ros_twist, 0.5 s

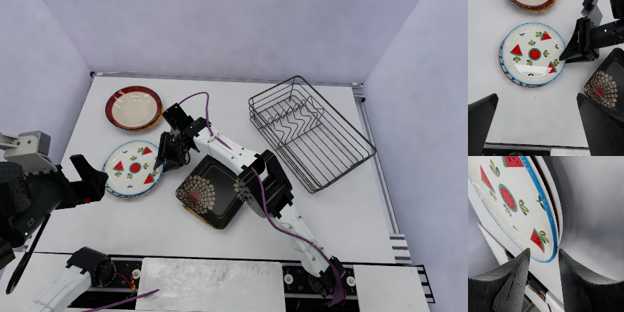R 323 191 46, -4 67 -74, 3 -74 -67, 31. L 183 287 274, 86 2 -52, 10 -98 15, 92. Camera -22 -45 789, 47 -1 -88, 3 -100 2

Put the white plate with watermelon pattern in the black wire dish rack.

right_twist: {linear: {x: 0.000, y: -0.003, z: -0.022}, angular: {x: -0.04, y: 0.01, z: -0.01}}
right_gripper: {position: 0.026}
left_twist: {linear: {x: 0.000, y: 0.000, z: 0.000}, angular: {x: 0.00, y: 0.00, z: 0.00}}
left_gripper: {position: 0.092}
